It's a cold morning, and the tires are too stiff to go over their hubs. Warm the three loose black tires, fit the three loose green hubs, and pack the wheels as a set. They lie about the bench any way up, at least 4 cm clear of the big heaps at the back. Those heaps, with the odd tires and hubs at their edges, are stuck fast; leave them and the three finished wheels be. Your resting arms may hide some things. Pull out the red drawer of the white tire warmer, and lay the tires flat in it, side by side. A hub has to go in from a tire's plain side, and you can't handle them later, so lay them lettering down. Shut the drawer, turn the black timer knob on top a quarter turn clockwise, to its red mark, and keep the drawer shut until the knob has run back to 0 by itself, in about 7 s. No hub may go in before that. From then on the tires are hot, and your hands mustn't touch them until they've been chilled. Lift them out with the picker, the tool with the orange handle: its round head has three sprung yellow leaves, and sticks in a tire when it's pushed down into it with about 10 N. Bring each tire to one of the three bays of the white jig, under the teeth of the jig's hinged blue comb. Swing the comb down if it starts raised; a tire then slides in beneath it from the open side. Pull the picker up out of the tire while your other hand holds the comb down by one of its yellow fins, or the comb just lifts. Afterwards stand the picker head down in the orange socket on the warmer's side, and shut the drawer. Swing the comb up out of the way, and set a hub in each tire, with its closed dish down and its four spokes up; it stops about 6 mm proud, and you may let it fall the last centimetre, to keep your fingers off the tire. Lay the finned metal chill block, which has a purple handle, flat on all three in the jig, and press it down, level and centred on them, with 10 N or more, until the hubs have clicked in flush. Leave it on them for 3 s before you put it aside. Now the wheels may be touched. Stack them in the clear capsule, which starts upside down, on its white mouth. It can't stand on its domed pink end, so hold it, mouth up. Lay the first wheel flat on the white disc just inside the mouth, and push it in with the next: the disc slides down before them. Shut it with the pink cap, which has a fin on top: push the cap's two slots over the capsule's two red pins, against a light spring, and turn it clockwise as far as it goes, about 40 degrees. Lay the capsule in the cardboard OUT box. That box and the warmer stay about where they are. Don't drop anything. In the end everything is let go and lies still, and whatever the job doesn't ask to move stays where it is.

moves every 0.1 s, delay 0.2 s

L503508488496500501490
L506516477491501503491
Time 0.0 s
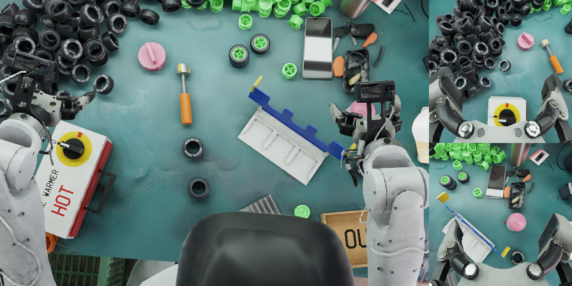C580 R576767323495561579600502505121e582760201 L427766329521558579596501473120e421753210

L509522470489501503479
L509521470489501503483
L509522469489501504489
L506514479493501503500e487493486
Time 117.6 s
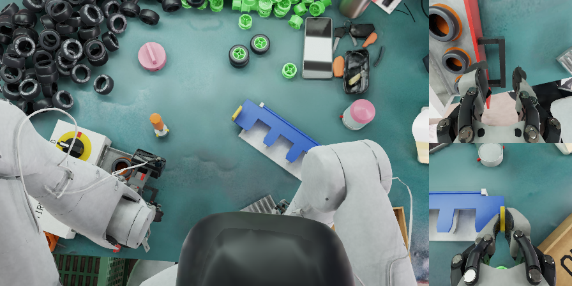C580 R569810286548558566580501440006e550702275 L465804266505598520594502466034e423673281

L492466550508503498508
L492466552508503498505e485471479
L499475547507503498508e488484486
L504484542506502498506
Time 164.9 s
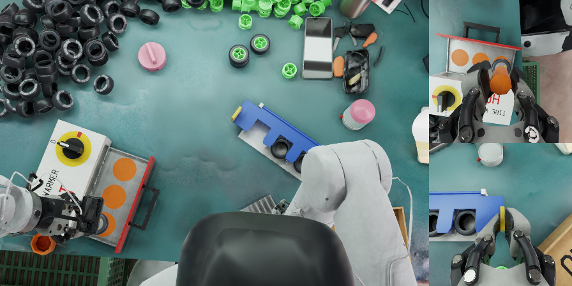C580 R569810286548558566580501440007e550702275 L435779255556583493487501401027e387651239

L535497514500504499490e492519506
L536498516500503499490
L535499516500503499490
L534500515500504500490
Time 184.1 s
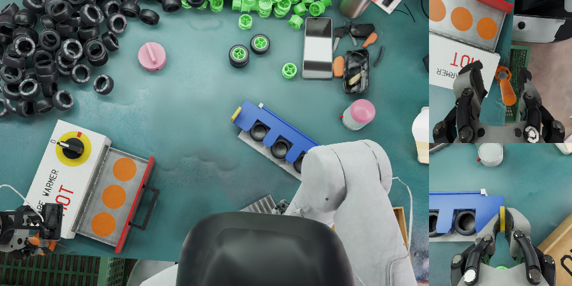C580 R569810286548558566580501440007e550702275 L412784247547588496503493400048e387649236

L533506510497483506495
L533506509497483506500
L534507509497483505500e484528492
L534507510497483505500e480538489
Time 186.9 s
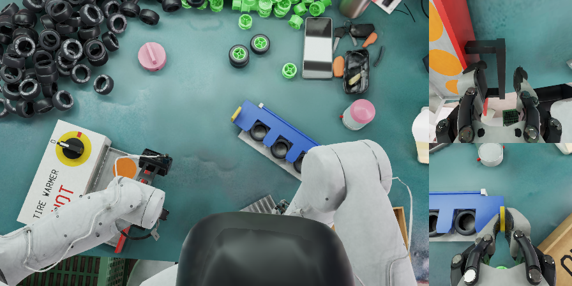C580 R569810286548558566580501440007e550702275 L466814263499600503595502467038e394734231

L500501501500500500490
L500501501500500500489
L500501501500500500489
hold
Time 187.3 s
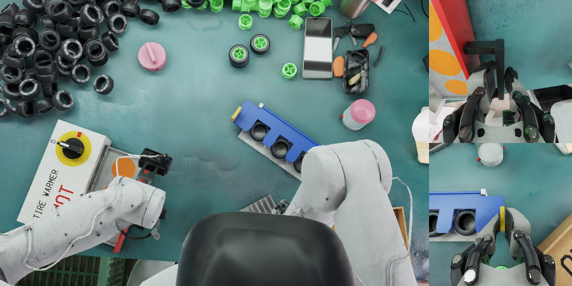C580 R569810286548558566580501440007e550702275 L465815263498600503595503468011e394733232

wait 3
L488500505
L476500508
L465500512
L463500513
L465500512
L477500509
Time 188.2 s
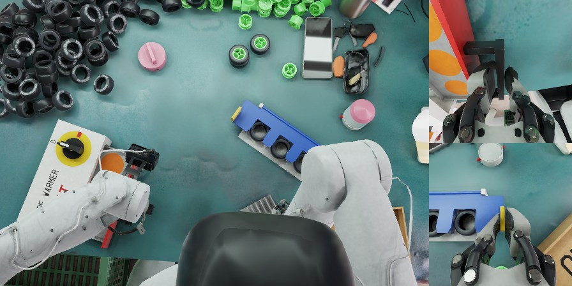C580 R569810286548558566580501440007e550702275 L456814266499600503595502468011e390729230

L481500507
L482500507e492487501
L481500507e492486502
L484500506
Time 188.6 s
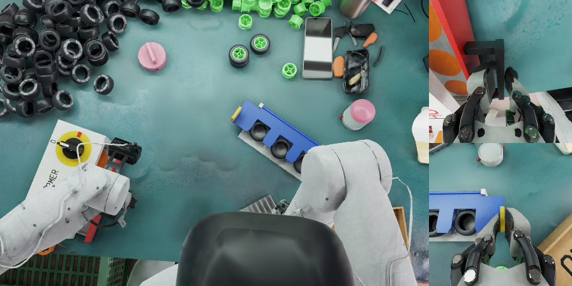C580 R569810286548558566580501440007e550702275 L448814270499600503595502468011e386724229

L487500505
L489500504
L491500504
L491500504
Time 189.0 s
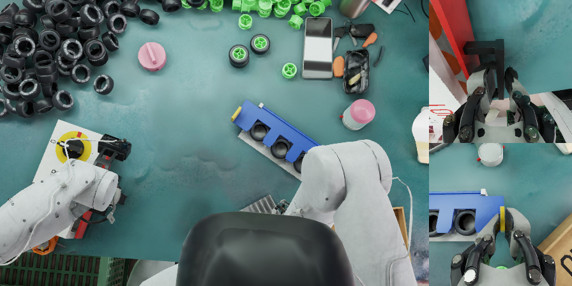C580 R569810286548558566580501440007e550702275 L442814271499600503595502468011e384720229

L491500504
L491500504
L494500503
L496500503
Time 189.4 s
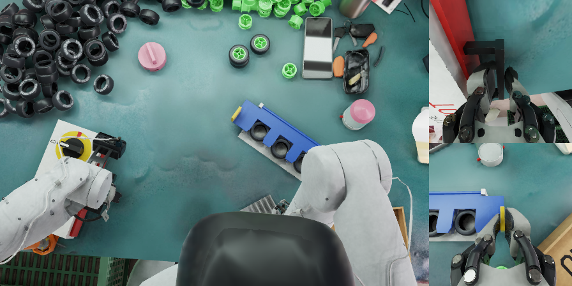C580 R569810286548558566580501440007e550702275 L440814272498600503595502468011e383719228

L496500503
L496500503
L496500503
L496500503
L496500503
L496500503
L496500503
R501497501494500504494 L496500503501499501523
R502494503488500509494 L496500503501499501523
R502492504486500510494 L499485502501500501520
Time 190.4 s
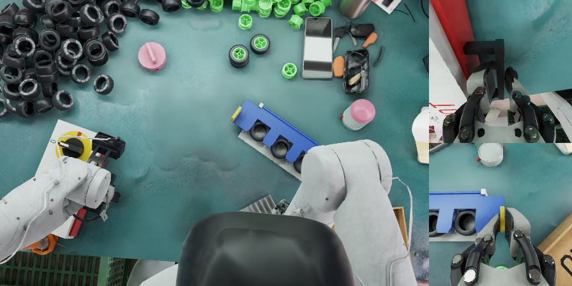C580 R569810286548559565580501440007e551701276 L439814272499600503595502468012e383718228

R502492504488500508494 L503471499500500500505
R501493503491500507494 L505467501
R502493504489500508494e528470500 L503481501
R503493506487500509494e533465497 L502494500
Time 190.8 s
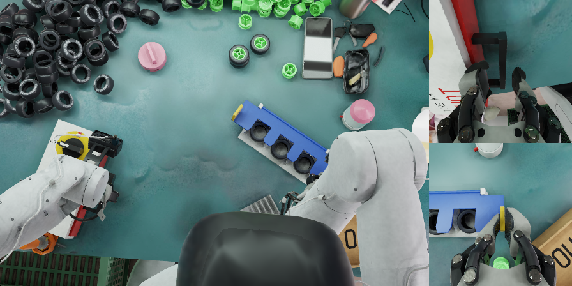C580 R569808287540573555580500440006e558688278 L439809272498600503595503468033e381716228

R504492507486501510494
R504492507486501510494
R505493508486501510494
R505493508486501510494
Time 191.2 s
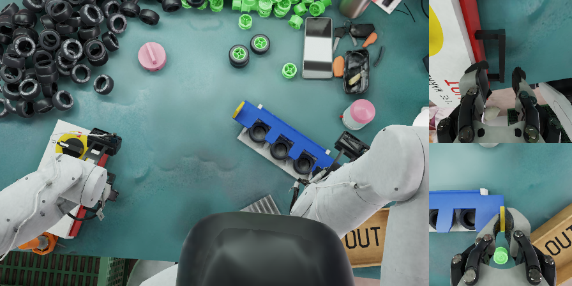C580 R570805288528588538580499441006e570674276 L439805273498600504595503468033e380714228

R505494509486501510494 Le499495504
R506494509486501510494 Le499495505
R506495510486501510494
R506496510486501510494
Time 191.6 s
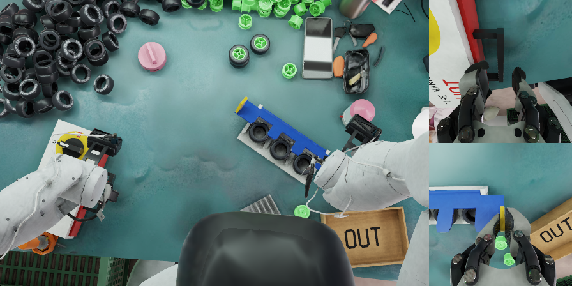C580 R572803290514597517580499441006e579666272 L439805272498600503595503468033e380713229

R506496511486501510494
R506497510486501510494
R507498511486501509494
R508499510486501509494
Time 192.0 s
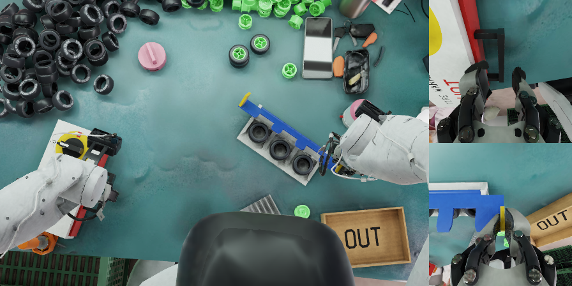C580 R573802293499600496581498441006e585665271 L439805273498600503595503468033e380712229

R507501510488501509494
R507502508489501507494
R505502506491500506494
R504502506491500506494
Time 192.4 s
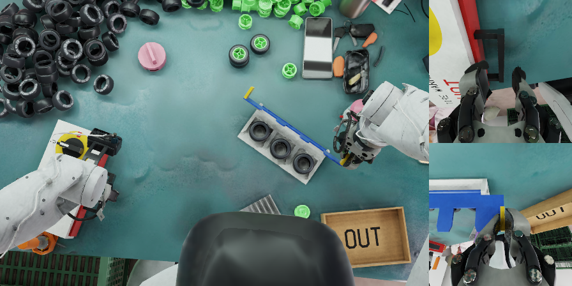C580 R575801296485596477580498441006e588671272 L439805273498600503595503468033e380712229

R504502506490500507494
R505503506491500506494 Le499495504
R504503504495501503528 Le499495504
R502502501499501500528
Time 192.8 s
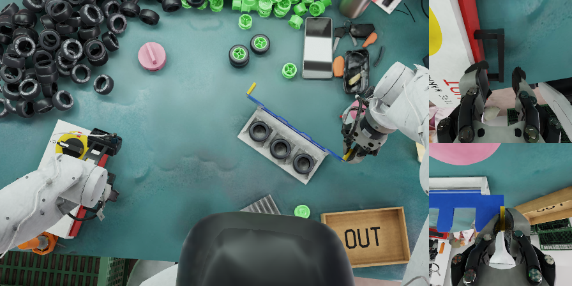C580 R577801298476590464581497441006e588680274 L439805272498600503595503468033e380712230

R500500500500500500522
R500499499500500500506
hold
hold
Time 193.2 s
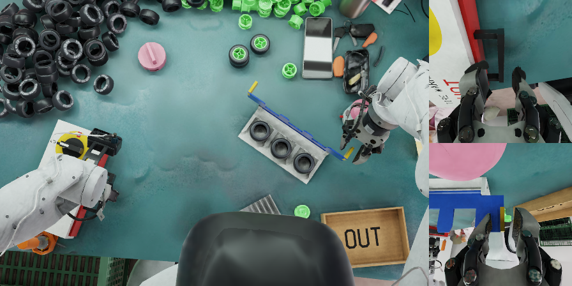C580 R577802299475589462581497441033e588683274 L439805273498600503595503468033e380711230

hold
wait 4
R499479501
R499457502
R491457519506495499500
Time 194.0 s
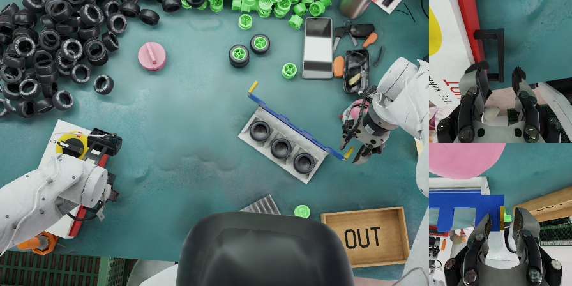C580 R577800298475589461581497441034e588681274 L439805273498600503595503468033e380711230

R484469531512490498500
R478482533513488498506
R478488532512489497506
R483493525509492498500
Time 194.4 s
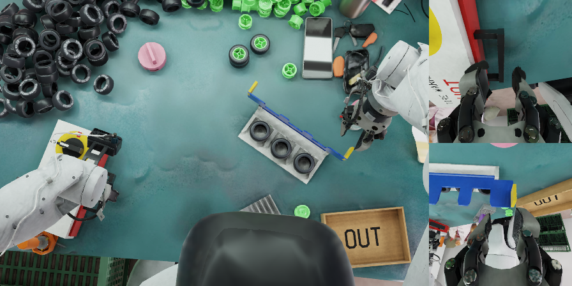C580 R575788305479592467584500446034e586671273 L439805273498600503595503468033e380711230

R483495526509492498500
R482499530510491498500
R481500527509492498500
R482501526509492498506
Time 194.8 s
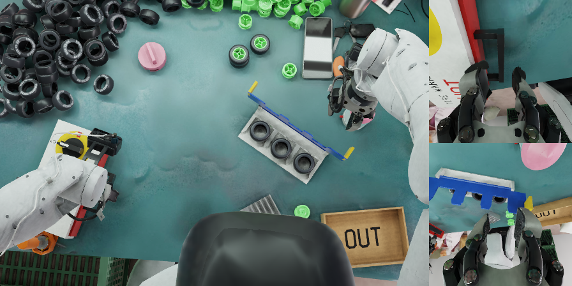C580 R569785316486597478590503457039e580668273 L439805273498600503595503468033e380711230

R481501529510491498506
R481500526509492498500
R482503525509491498500
R481507529511490498500e490512504
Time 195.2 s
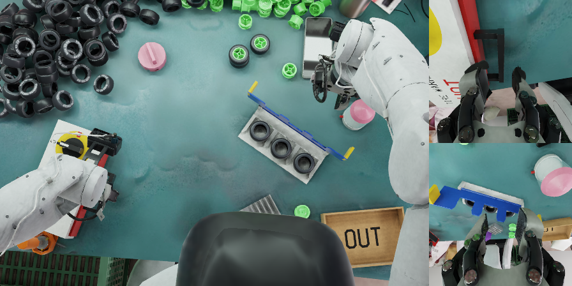C580 R561784329492599492595506470044e574670275 L439805273498600503595503468033e380711230

R484506522508492498500e493511503
R484512519508492498506
R483519523511490498506
R486517515508492499500
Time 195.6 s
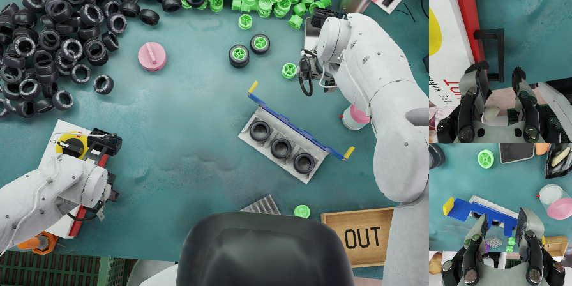C580 R556786340496600505598505482046e570674276 L439805273498600503595503468033e380711230

R489521511507493498500
R490524514509492498500
R489526510507492498500
R494515504503496499500
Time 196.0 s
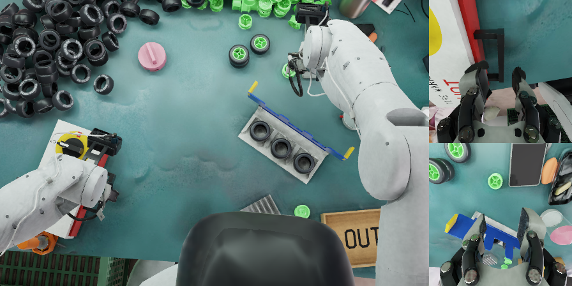C580 R551793347497598518600504494050e566679277 L439805273498600503595503468033e380711230

R495512505503497499506
R495513507505496499506
R494515504504496499500
R496512503503497499500
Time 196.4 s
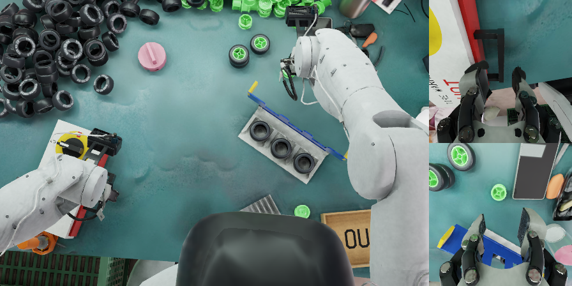C580 R549800351498597525600502501054e564685278 L439805273498600503595503468033e380711230

R496509504502497499500
R496508503502497500500
R496508502502498500500
R497507502502498499500
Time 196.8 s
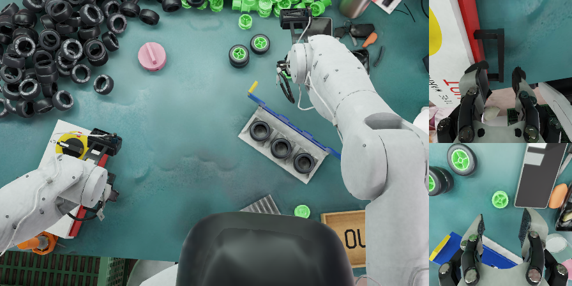C580 R548803352498596529600500504056e563689278 L439805273498600503595503468033e380711230

R497507502502498499500
R497506502
R498504500
R498501500
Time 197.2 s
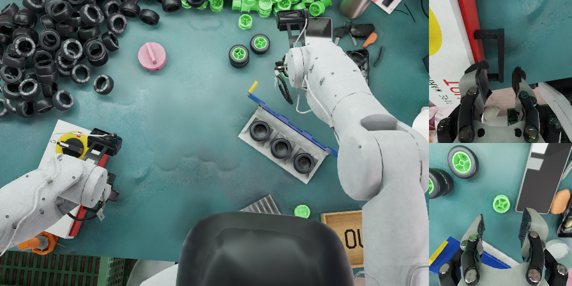C580 R547806354498595532600499507056e562691278 L439805273498600503595503468033e380711230

R498500499
R498500499
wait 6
R500504500
R500508501
R500512500
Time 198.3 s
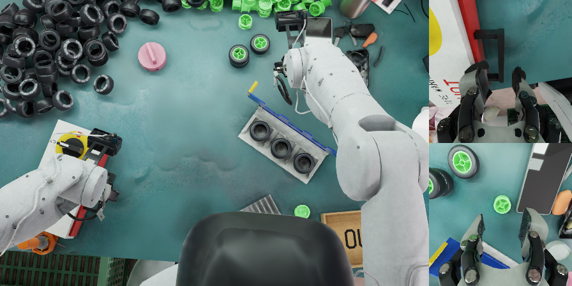C580 R547807354498595532600499507056e561692278 L439805273498600503595503468033e380711230

R500512500
R500512500
R500511500
R500511500
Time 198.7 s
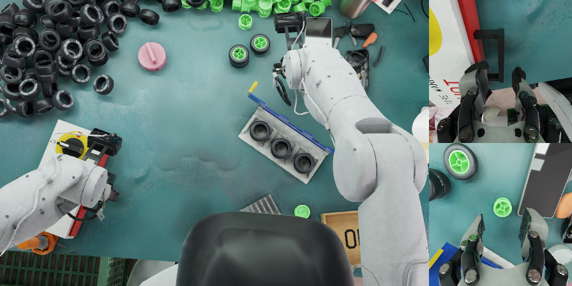C580 R547810354498595532600499507056e561696278 L439805273498600503595503468033e380711230

R500511500
R500511500
R500510499
R500509500
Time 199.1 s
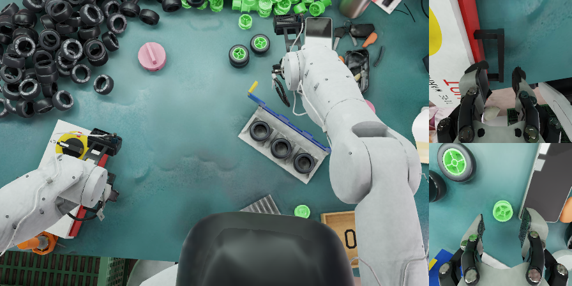C580 R547814354498595532600499507056e561701277 L439805273498600503595503468033e380711230

R500508500
R500509500
R500507499
R500504499500499500460
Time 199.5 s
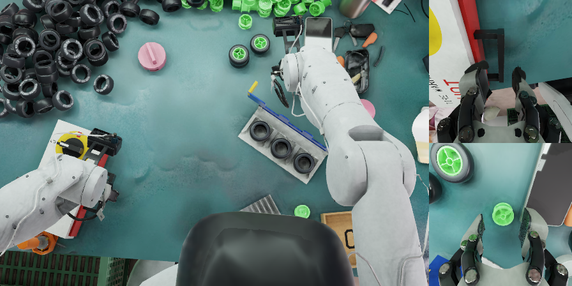C580 R546817355498595532600499507056e560705276 L439805273498600503595503468033e380711230

R500502500500499500460
R501501500500500500460
R501501500500500500470
R501501499500500500470
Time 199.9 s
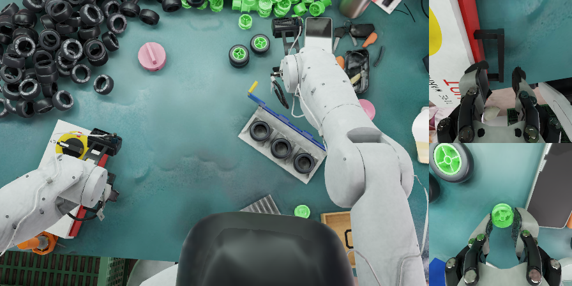C580 R546819355498595532600500508030e560707276 L439805273498600503595503468033e380711230

R501500500500500500470
hold
hold
hold
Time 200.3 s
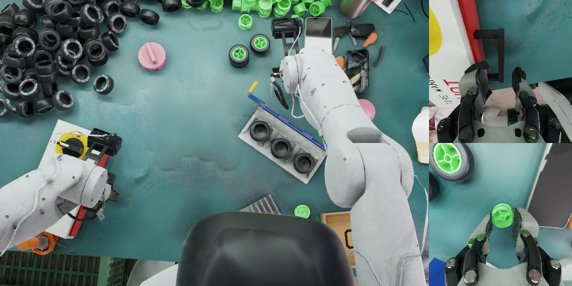C580 R546819354498595532600500509030e560705276 L439805273498600503595503468033e380711230

hold
R501487500
R501474500
R501458495501506500490
R502450487501512500490
R500448477500515500490
R500450473500517501490
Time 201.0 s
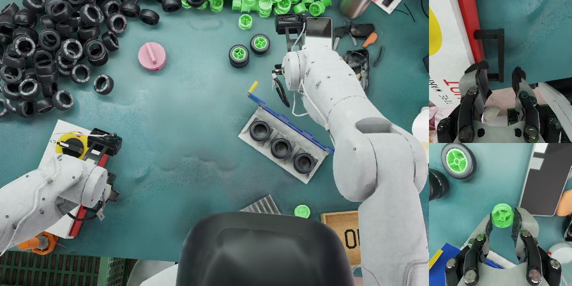C580 R547808352500595532600499503030e561692278 L439805273498600503595503468033e380711230

R500460465500518501490
R501469461500518500490
R499483458499515500490e516473492
R499491461499513501490e516483494
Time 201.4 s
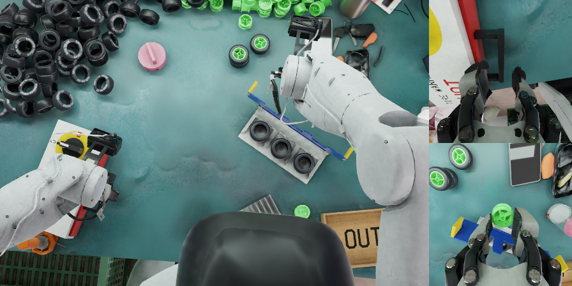C580 R548790340508594532597499477030e565671275 L439805273498600503595503468033e380711230

R499497462499512501490
R500498462500512500490
R501500461500512500490
R501500460499512500490
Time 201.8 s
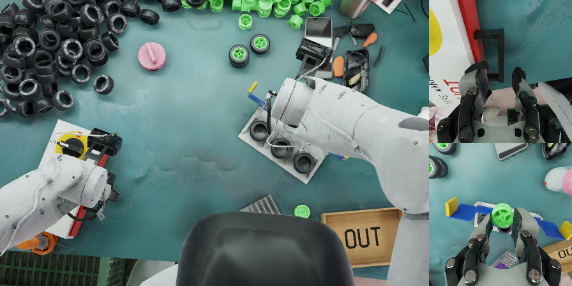C580 R548787325514595530591500458030e569663273 L439805273498600503595503468033e380711230

R500500476499506500490
R499504477499507500490
R501508471500512500490
R500511465499511500490
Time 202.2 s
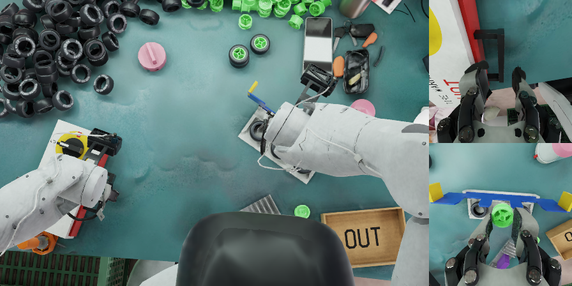C580 R548787313518595527584500445030e571661272 L439805273498600503595503468033e380711230

R501518469499511500490
R501524472499512500490
R500526473499511500490
R499516482499506500490
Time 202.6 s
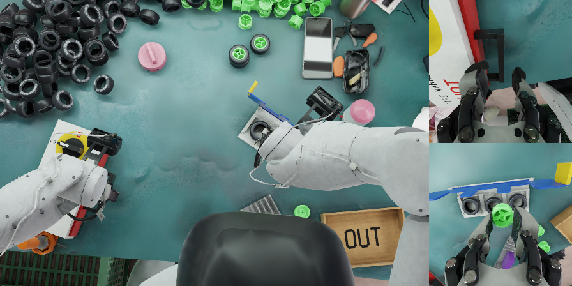C580 R548792302522594524573500431030e570663273 L439805273498600503595503468033e380711230

R500514486499504500490
R500515489499505500490
R500516488499505499490
R500513491500505499490
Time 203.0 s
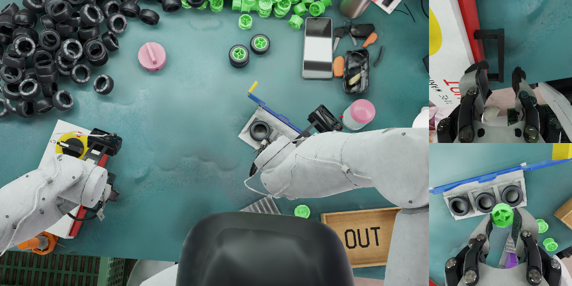C580 R548799295524595521565500424030e569669275 L439805273498600503595503468033e380711230

R500511492499504500490
R500509494
R501507495500503500490
R501507495500503500490
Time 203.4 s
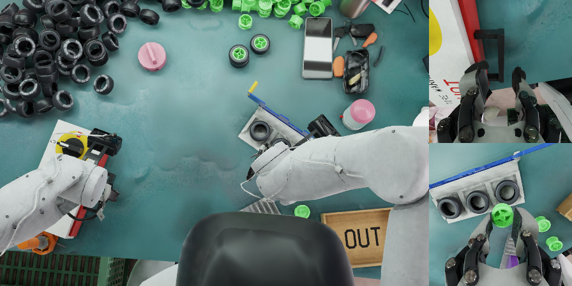C580 R548803292526595519561500420030e568674276 L439805273498600503595503468033e380711230

R501507494500502500490
R501507495500502499490
R501505495
R500503498
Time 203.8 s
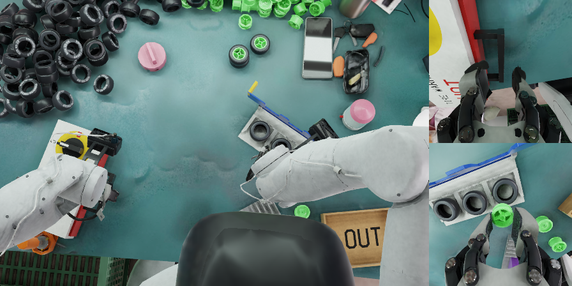C580 R548806291526595519558500418030e568676277 L439805273498600503595503468033e380711230

R500501499
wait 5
R504502503
R509504506
R513506509
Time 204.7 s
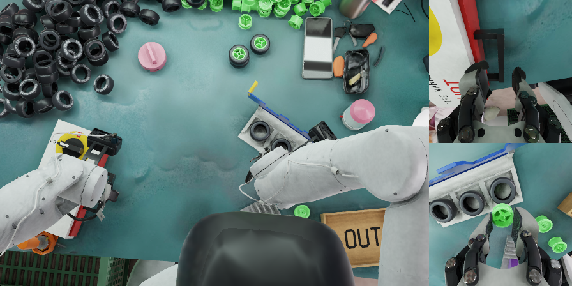C580 R548807290527595518557500418030e567677277 L439805273498600503595503468033e380711230

R513506509
R511505508
R509504506
R505503503
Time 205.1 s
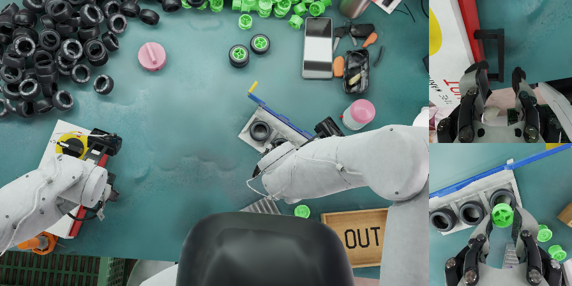C580 R552809293527595518557500418030e569678277 L439805273498600503595503468033e380711230

R502504501
R501506500
R501506500
R500506500
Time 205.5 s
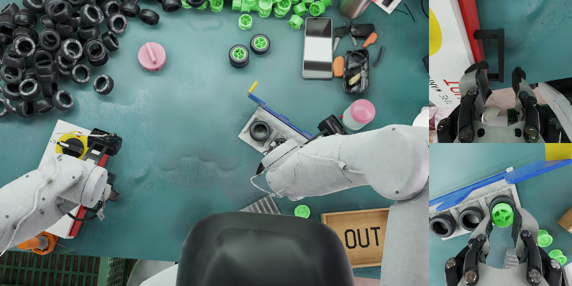C580 R554810294527594518557500418030e570679277 L439805273498600503595503468033e380711230

R499507501
R500506500
R500503500500500501518
R500501500500500501518
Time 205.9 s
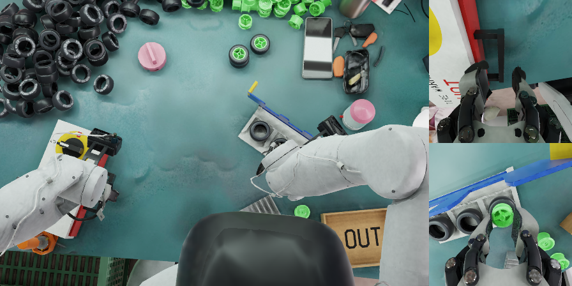C580 R554813294527595518557499418030e569681278 L439805273498600503595503468033e380711230

R500501500500500500516
hold
hold
hold
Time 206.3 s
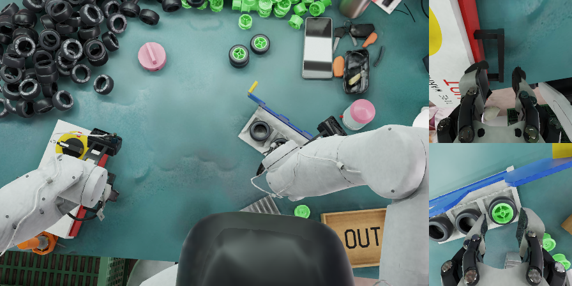C580 R554813294527595518557500418047e569682278 L439805273498600503595503468033e380711230

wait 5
R500484498
R500469496
R499475484500503501500
R500489471500506501500
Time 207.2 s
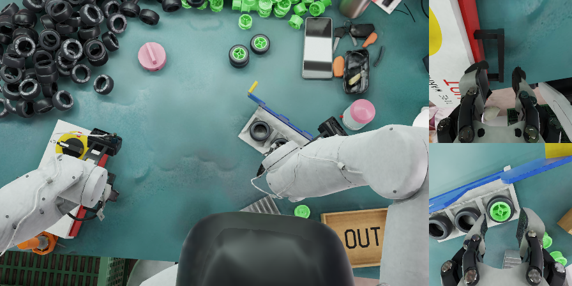C580 R555812294527595518557499418047e569680277 L439805273498600503595503468033e380711230

R500498469499505500500
R499500470500505500506
R499501470500505501506
R499503468499504501500
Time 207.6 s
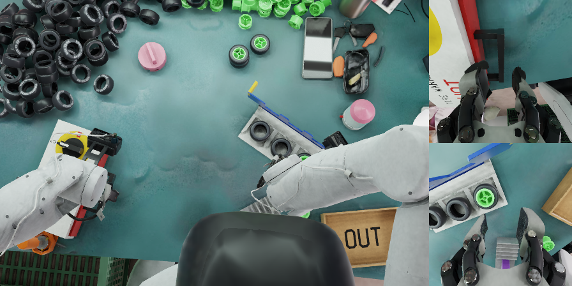C580 R555805284528594516551500414048e571675276 L439805273498600503595503468033e380711230

R499501482
R499501484499502500500
R499501485500503500500e509509501
R499501483e510510501
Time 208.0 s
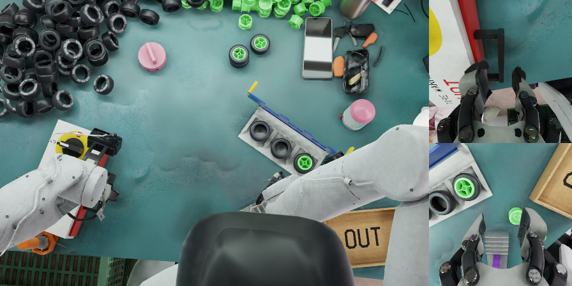C580 R554806275529595515546500411053e572677277 L439805273498600503595503468033e380711230

R498501486499502501500
R499501489
R499501492
R499501492500501500500
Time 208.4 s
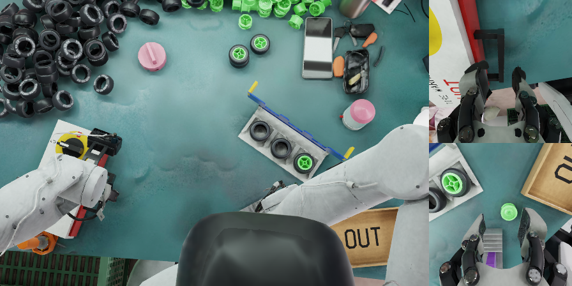C580 R554806269529595514544499410053e574680277 L439805273498600503595503468033e380711230

R499500492500502500500e507507500
R499500491e509507500
R499501493
R499500497
